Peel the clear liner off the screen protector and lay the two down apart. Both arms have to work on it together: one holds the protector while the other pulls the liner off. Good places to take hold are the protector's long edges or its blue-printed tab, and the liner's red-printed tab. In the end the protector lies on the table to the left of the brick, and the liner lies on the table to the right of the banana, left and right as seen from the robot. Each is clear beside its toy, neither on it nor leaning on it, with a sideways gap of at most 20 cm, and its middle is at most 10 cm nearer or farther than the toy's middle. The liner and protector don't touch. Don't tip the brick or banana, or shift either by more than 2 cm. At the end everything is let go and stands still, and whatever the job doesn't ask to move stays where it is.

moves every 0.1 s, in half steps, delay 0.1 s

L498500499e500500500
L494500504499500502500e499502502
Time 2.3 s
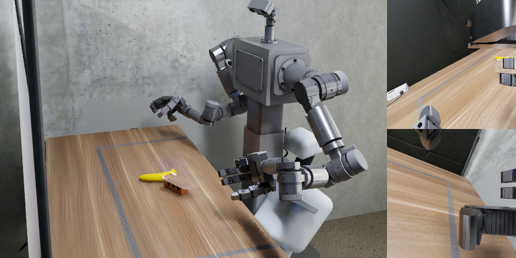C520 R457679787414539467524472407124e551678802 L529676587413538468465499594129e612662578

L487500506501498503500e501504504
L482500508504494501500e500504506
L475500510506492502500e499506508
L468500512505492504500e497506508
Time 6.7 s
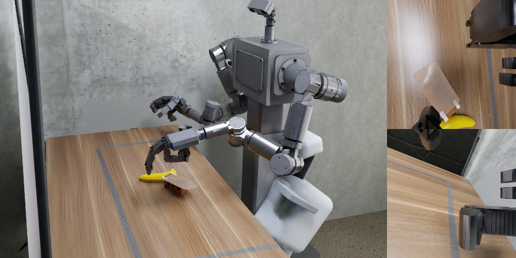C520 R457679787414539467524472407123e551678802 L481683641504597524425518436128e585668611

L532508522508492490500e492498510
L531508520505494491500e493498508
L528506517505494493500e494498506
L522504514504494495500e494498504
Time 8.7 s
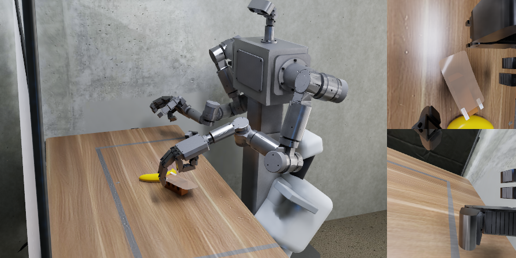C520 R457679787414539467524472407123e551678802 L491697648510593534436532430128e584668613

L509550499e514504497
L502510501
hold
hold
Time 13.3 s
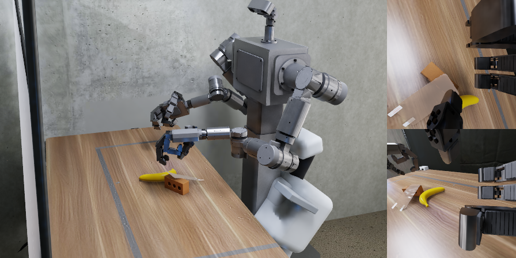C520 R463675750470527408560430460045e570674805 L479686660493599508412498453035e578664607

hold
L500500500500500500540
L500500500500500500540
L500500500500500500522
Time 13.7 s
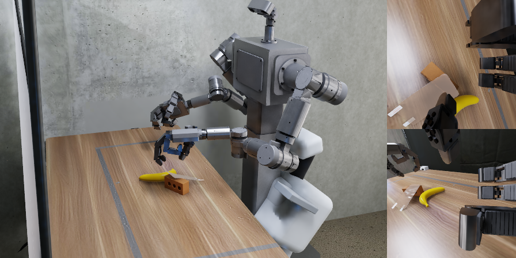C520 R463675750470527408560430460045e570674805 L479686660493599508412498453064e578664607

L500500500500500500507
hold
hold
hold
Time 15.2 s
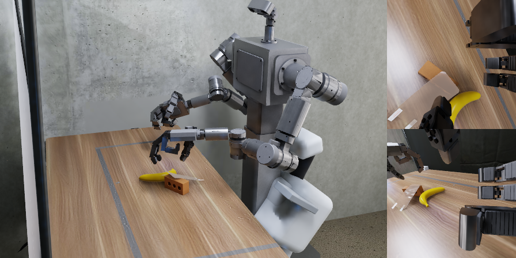C520 R463675750470527408560430460045e570674805 L477688664494600503406496466077e577662604

L494518528484534498500e491486478
L498520529482538498500e490484475
L503522527482540498500e489482473
L508524526482542498500e489480471
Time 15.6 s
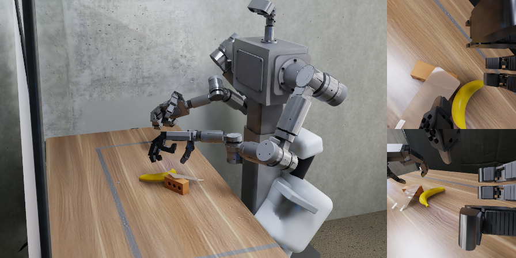C520 R463675750470527408560430460045e570674805 L476691670495600492401494490077e575660600

L514524520482544498500e491480471
L520522516482542498500e491480471
L523522513484540498500e491478473
L527518508486540497500e491478471
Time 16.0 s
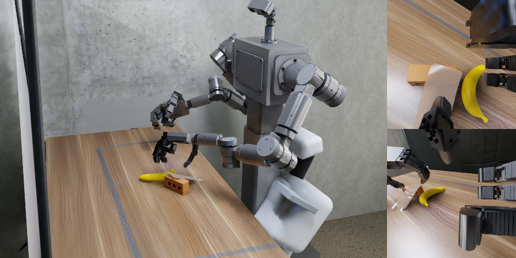C520 R463675750470527408560430460045e570674805 L480697674491598480403497526077e573655593

L530516500485540499500e495478473
L528514493485538501500e496480477
L533512497493532495500e495480479
L530508494494530500500e497482480
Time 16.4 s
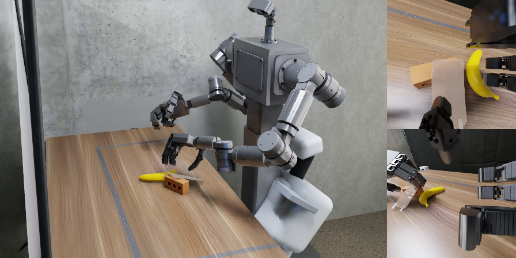C520 R463675750470527408560430460045e570674805 L487699674486595474414501552077e572651588

L528506493494526498500e497484484
L524504492497520497500e498488487
L515502493496514501500e499490491
L510500497498506499500e499494496
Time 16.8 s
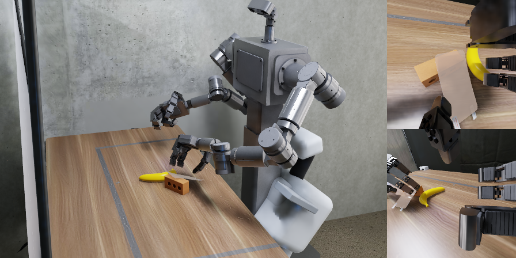C520 R463675750470527408560430460045e570674805 L492700673483595473423504563077e572648585

Le501498498
hold
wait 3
L500508500501502503506
L498514499501502504506
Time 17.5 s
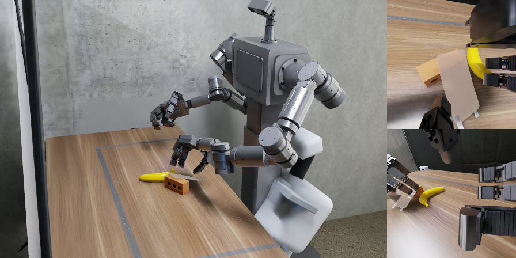C520 R463675750470527408560430460045e570674805 L492701673481594473424503565080e572648585

L501516503
L501510503501500503500
L498508499
L499510497
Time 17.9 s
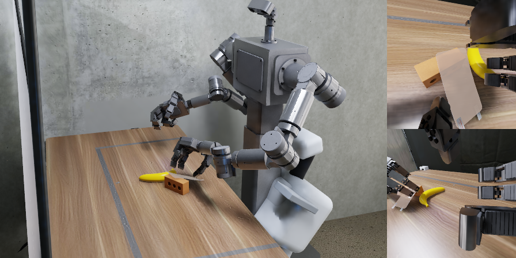C520 R463675750470527408560430460045e570674805 L492703672479594473424502565081e574651586

L497510497
L499508497
L499506497
L498506499
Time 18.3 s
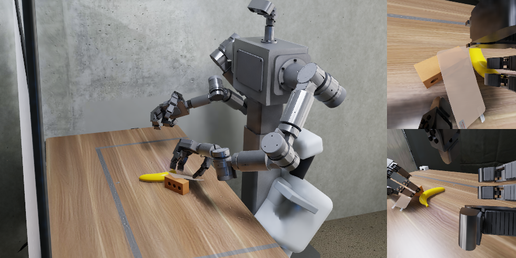C520 R463675750470527408560430460045e570674805 L491705671479594473424502565081e574652587

L498506499
L499506497
L499504497
L498504499
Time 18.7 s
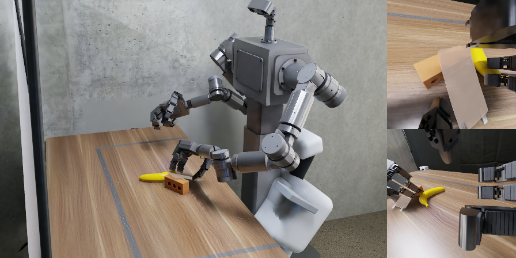C520 R463675750470527408560430460045e570674805 L491706671479594473424502565081e575652588

L498504499
L498504499
L499504497
L501504498
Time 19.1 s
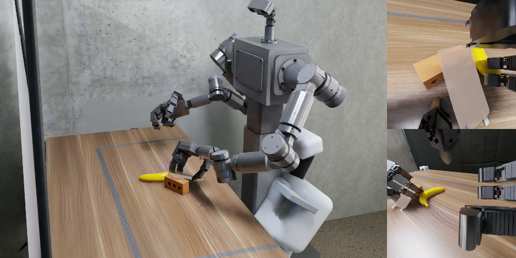C520 R463675750470527408560430460045e570674805 L491707671479594473424502565081e575653588

L500504500
L498504499
L498504499
L498504499
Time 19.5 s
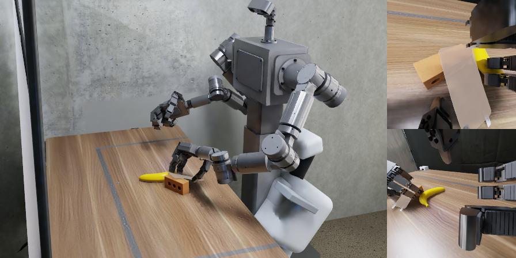C520 R463675750470527408560430460045e570674805 L490708670479594473424502565081e575653589

L499504497
hold
hold
hold
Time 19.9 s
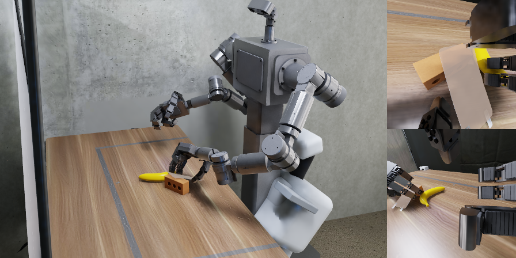C520 R463675750470527408560430460045e570674805 L490708670479594473424502565081e575653589

hold
hold
L500504500500500500492
L499510502501500498493
L500510500499498497490
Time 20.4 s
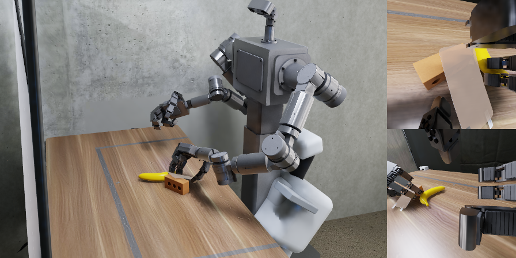C520 R463675750470527408560430460045e570674805 L490709670479594473424502565076e575653589

L501506496495498496493
L502506494493498495491
L503506492491498495495
L500502494494498498500
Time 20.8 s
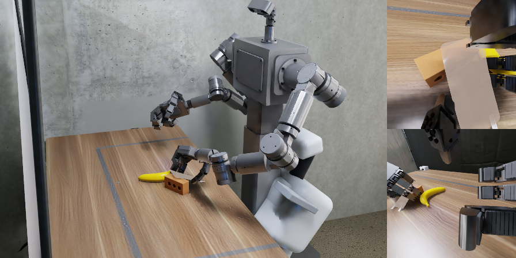C520 R463675750470527408560430460045e570674805 L491712669485594469423508564059e573652589

L499502496492498497494
L504506495492496493493
L499500496494498498500
L499502496494498498496
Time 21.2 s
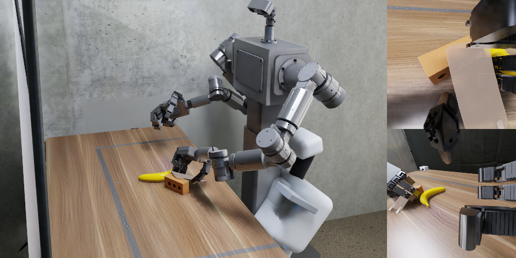C520 R463675750470527408560430460045e570674805 L491712668488593465422513562051e571649587

L501504496491496495495
L499500497494498498500
L499500497496500499496
L501502498497498497495
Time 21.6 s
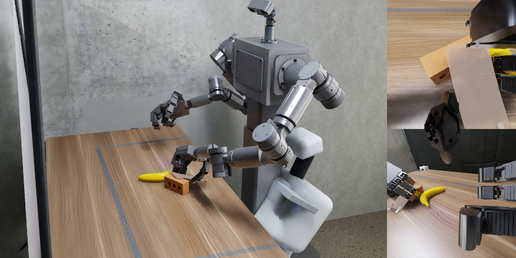C520 R463675750470527408560430460045e570674805 L492713668491592461422517560046e568646587

L501500498
L500498500499500502496
L500496500500502500493
L500492500
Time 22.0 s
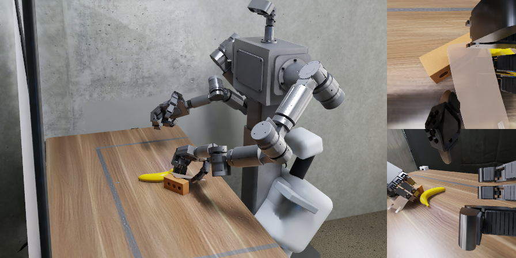C520 R463675750470527408560430460045e570674805 L492713668491591460422518559039e567645587

L500486500500500500505
L500482500500500500505
L498488499499500502505
L498496499499500502505
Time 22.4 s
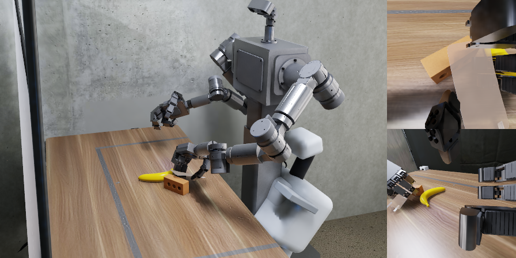C520 R463675750470527408560430460045e570674805 L492709668491591460422518560038e566643586

L501500498500500500505
L500500500500500500505
L500500500500500500505
L500500500500500500505
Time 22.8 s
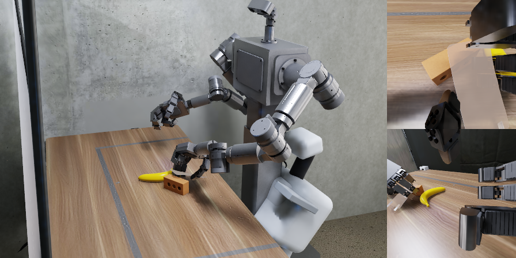C520 R463675750470527408560430460045e570674805 L492710668491591460422518559037e566642585

L500502500500500500505
L500492500500500500505
L503482499500500500505
L501476496500498500506
L498474493500496500506
L496472494499494502505
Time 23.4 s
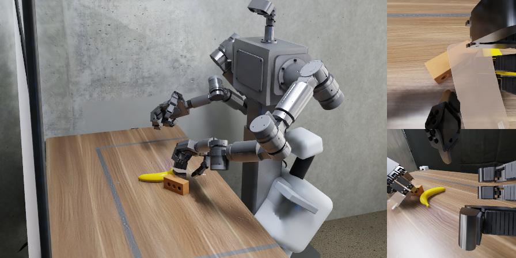C520 R463675750470527408560430460045e570674805 L492705667492592460421519558037e565639583

L496472494499492502500
L498484495499494502505
L495484496498494499505
L495476496498488499505
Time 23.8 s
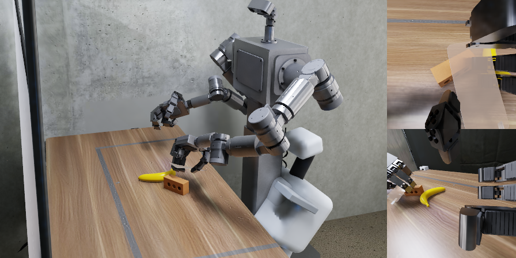C520 R463675750470527408560430460045e570674805 L492702666496591459418520554037e563633581

L493480495499492502505
L494492498499500504505e501496498
L500500500500500500505
L500502500500500500505
